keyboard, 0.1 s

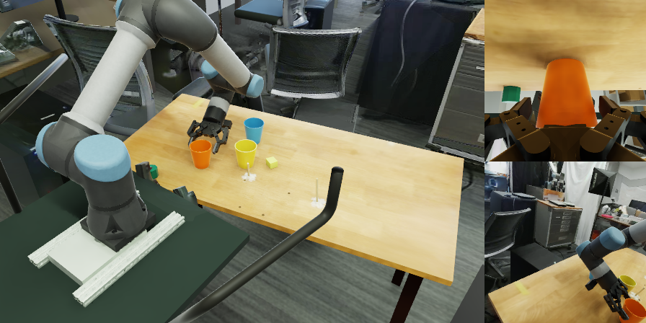R -139 850 1181, -31 51 -80, 93 0 -36, 85. Camera 909, 0 61 79, 100 0 0

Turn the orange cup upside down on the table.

> a1 f1 s2 x4
